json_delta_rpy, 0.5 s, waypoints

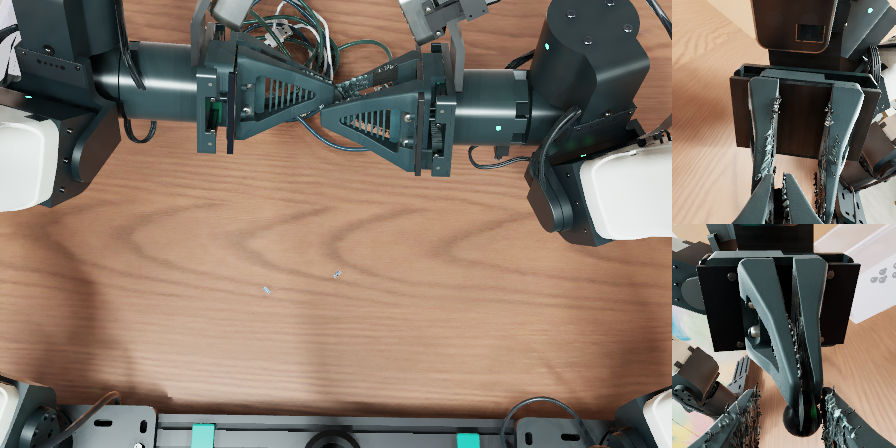R 250 2 191, 3 100 -3, 82 -5 -57, 29. L 261 17 196, 2 -99 -13, -79 -10 61, 6. Camera -8 -9 685, 32 2 -95, 3 -100 -1

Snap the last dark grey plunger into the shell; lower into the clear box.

{"right": {"position": {"x": -2.0, "y": -5.6, "z": -9.8}, "rotation": {"roll": -0.4, "pitch": 0.9, "yaw": -0.5}, "grip": 0.32}, "left": {"position": {"x": 5.2, "y": 4.7, "z": 12.8}, "rotation": {"roll": -0.3, "pitch": -1.7, "yaw": 0.5}, "grip": 0.00}}
